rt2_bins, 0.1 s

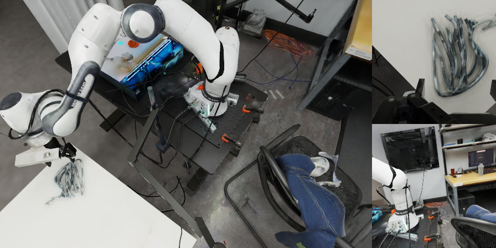R 316 665 134, -15 19 -97, 65 76 4, 87. Camera -252 569 977, 28 -37 -88, -80 -60 0

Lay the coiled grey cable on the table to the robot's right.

0 128 128 128 128 128 128 6
